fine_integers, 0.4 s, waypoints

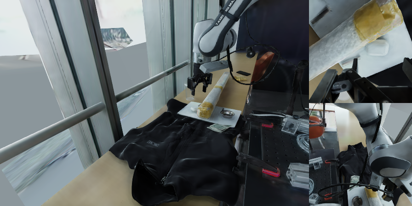R 596 -178 94, 5 -5 -100, 51 86 -2, 73. Camera 345 571 404, 54 -73 -42, -82 -56 -8
59638,-17815,9447,8182,29689,-503,7341

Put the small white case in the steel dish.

62216,-17787,8980,6679,30730,-69,7316
